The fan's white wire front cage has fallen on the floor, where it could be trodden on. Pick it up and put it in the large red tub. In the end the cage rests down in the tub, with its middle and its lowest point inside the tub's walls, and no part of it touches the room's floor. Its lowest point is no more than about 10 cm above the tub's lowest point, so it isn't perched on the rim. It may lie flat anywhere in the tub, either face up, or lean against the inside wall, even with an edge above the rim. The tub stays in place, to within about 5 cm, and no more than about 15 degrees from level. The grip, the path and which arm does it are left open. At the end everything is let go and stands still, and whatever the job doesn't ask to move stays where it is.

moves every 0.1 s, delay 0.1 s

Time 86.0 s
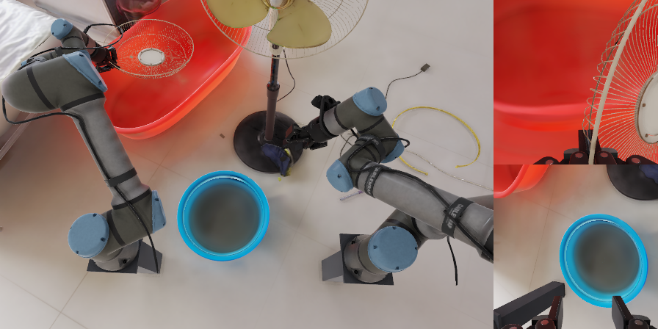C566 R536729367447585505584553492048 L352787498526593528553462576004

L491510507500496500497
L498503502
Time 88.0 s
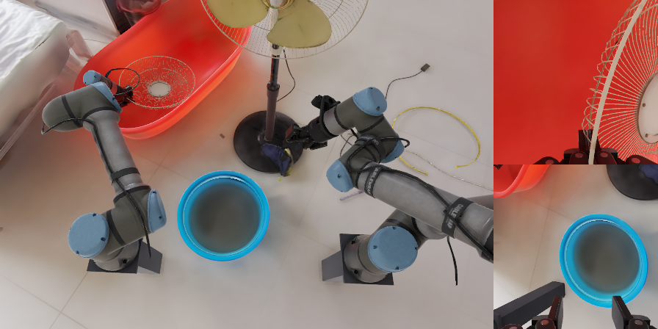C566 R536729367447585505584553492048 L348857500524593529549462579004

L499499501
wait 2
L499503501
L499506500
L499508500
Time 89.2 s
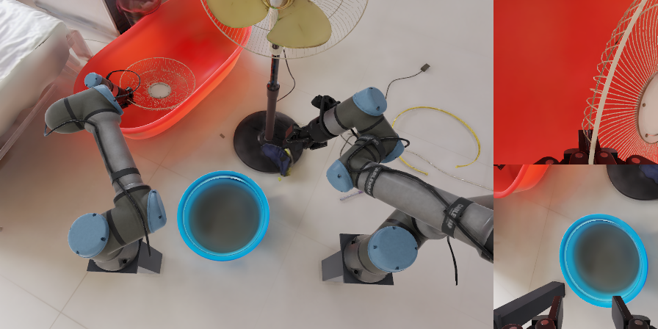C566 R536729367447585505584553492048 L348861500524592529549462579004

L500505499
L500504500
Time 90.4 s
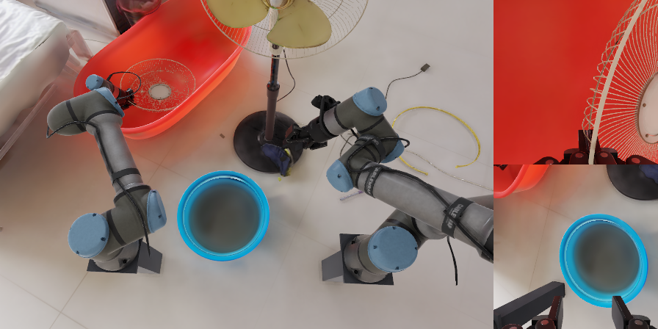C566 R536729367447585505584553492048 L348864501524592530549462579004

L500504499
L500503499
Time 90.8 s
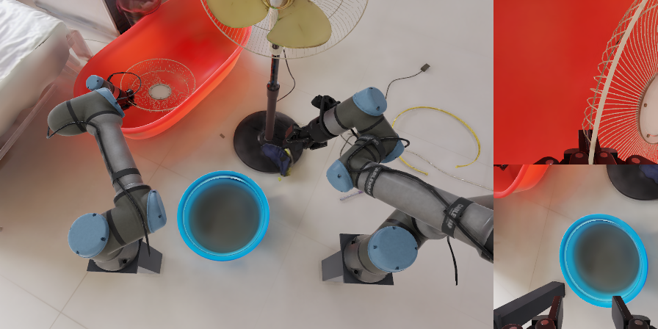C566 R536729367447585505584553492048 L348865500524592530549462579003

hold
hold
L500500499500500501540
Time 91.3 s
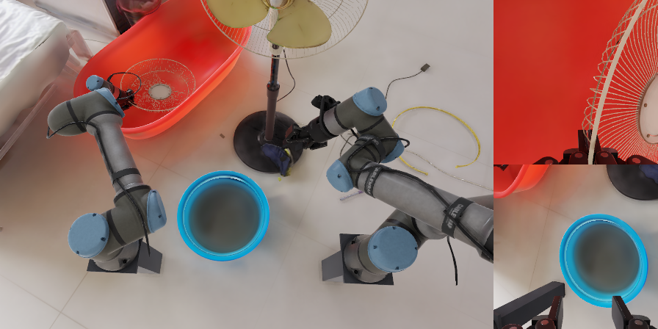C566 R536729367447585505584553492048 L347865500524593529549462579010

L500496501500500500532
L499493500500500500521
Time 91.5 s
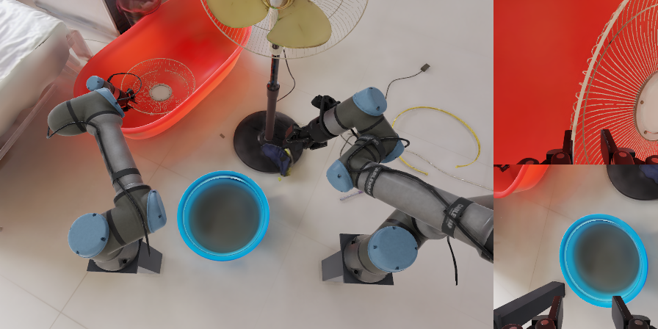C566 R536729367447585505584553492048 L347865500523593529549463579033

L498491500500500500509
L496482496
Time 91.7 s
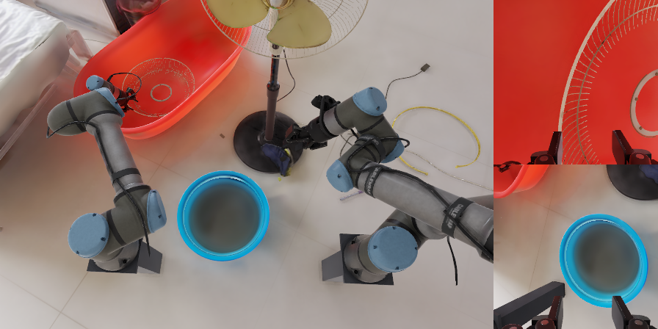C566 R536729367447585505584553492048 L347864500524593529549463579048

L493474494
L490461489
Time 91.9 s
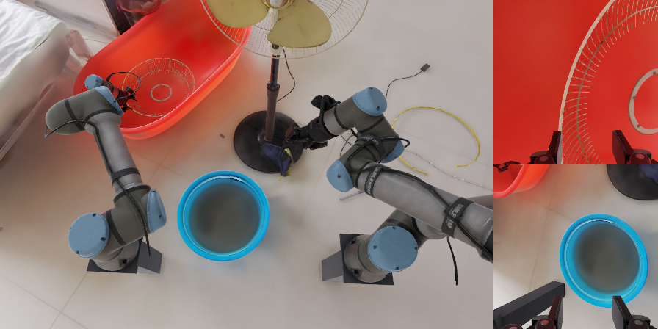C566 R536729367447585505584553492048 L347862499524593529549463579048

L488454488
L492446487
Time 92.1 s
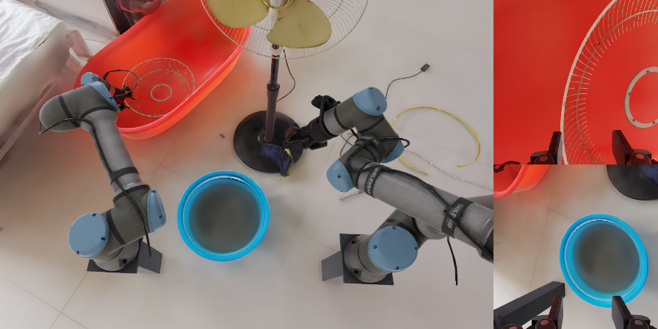C566 R536729367447585505584553492048 L345855496524593529549463579048

L498443488
L502441488
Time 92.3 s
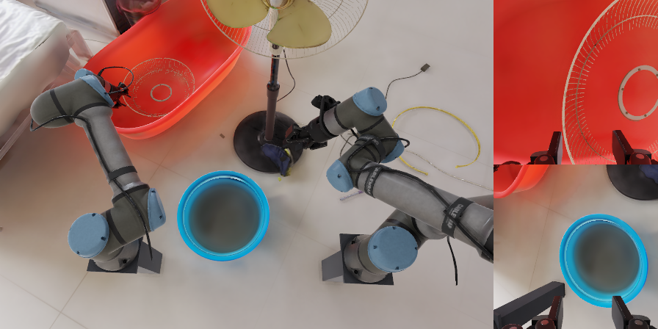C566 R536729367447585505584553492048 L344845494524593529549463579048

L502442487
L502442488
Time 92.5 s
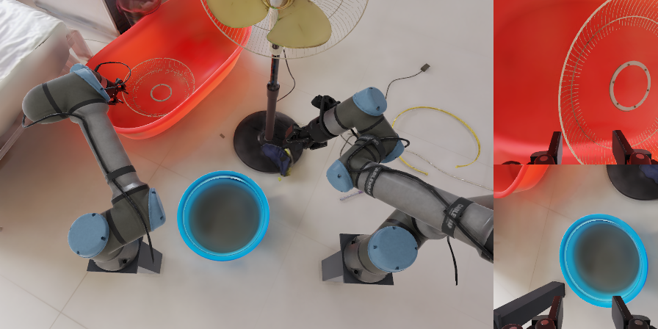C566 R536729367447585505584553492048 L345835492524593529549463579048

L502442487
L503442488
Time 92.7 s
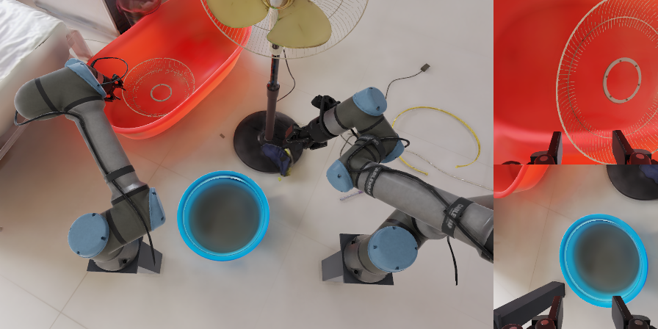C566 R536729367447585505584553492048 L345825489524593529549463579048

L503442487
L503442487
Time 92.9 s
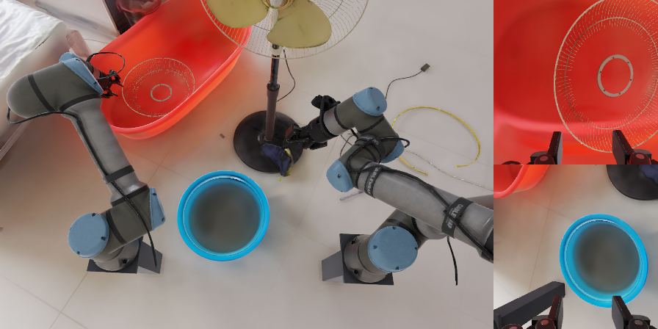C566 R536729367447585505584553492048 L346814487524593529549463579048

L502442486
L501463492
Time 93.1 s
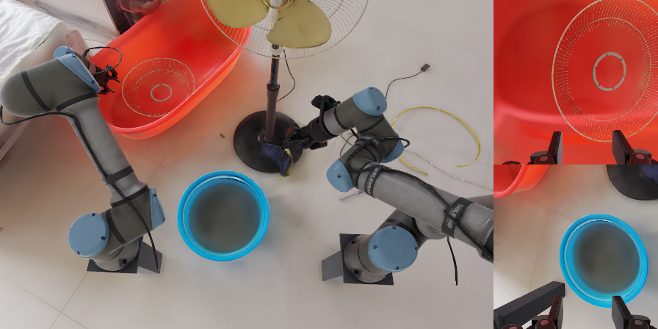C566 R536729367447585505584553492048 L346804485524593529549463579048

L500483497
hold
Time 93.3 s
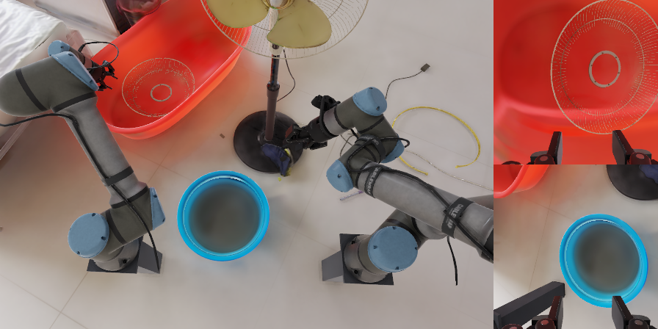C566 R536729367447585505584553492048 L346797483523593529549463579048

hold
hold
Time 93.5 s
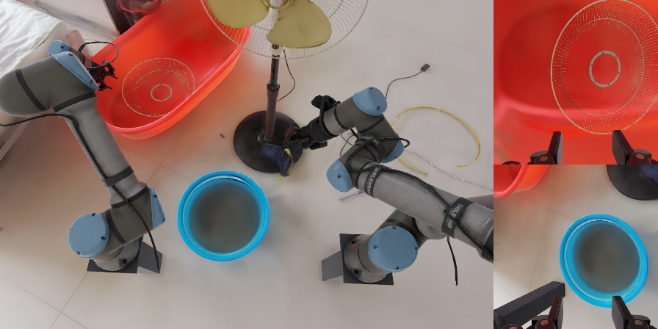C566 R536729367447585505584553492048 L346797483523593529549463579048

hold
hold
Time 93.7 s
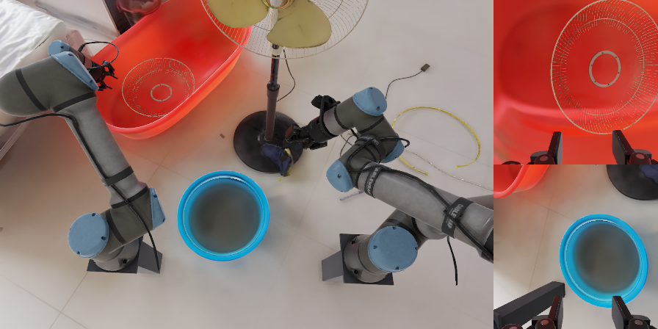C566 R536729367447585505584553492048 L346797483523593529549463579048

hold
hold
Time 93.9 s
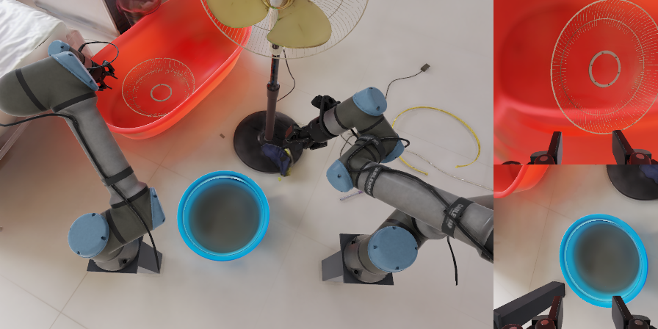C566 R536729367447585505584553492048 L346797483523593529549463579048

hold
hold
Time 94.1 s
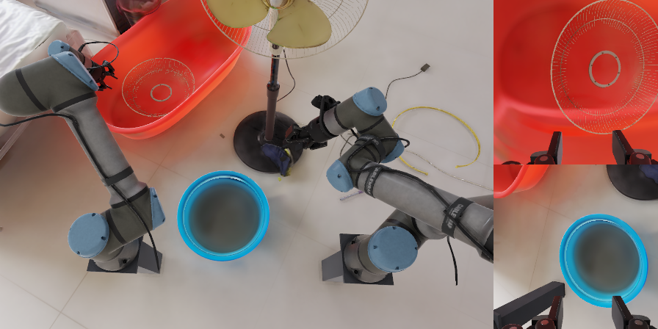C566 R536729367447585505584553492048 L346797483523593529549463579048

hold
hold
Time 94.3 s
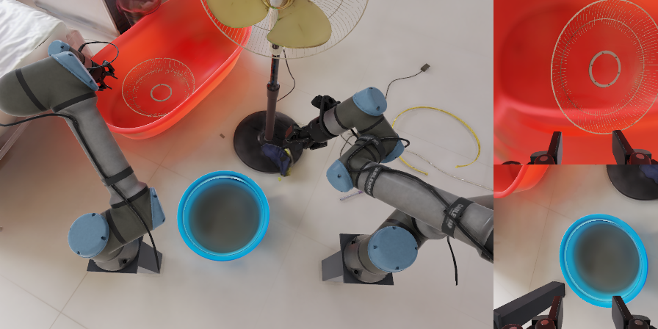C566 R536729367447585505584553492048 L346797483523593529549463579048

hold
hold
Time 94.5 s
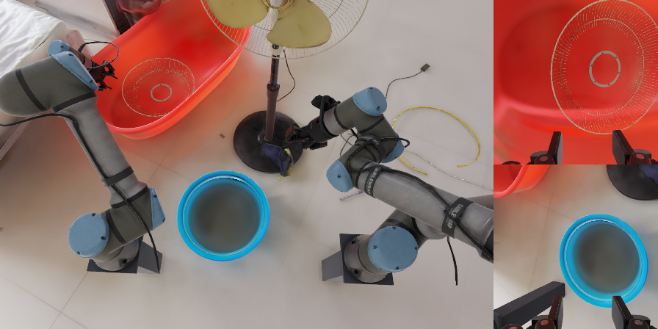C566 R536729367447585505584553492048 L346797483523593529549463579048

done
